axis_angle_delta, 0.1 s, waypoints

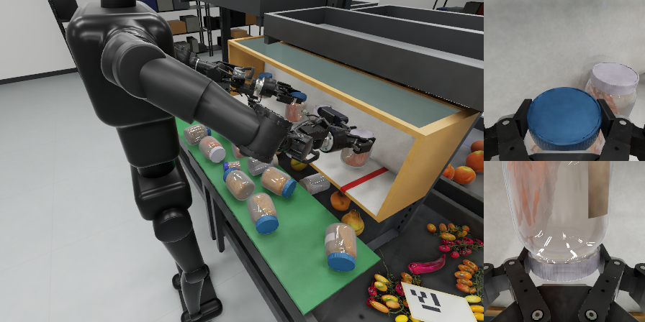R 609 -266 332, 99 3 -17, -3 100 -1, 72. L 586 53 333, 84 -47 -29, -48 -87 1, 71. Camera -9 -719 769, 31 71 -63, 91 -41 -1

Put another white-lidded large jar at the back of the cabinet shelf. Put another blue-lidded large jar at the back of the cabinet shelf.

right position: 1.5 -0.2 -0.6; rotation: 0.07 -0.99 -0.15 2.9; gripper: 3.2
left position: 1.3 -0.8 -0.2; rotation: 0.84 0.55 -0.02 0.2; gripper: 3.0
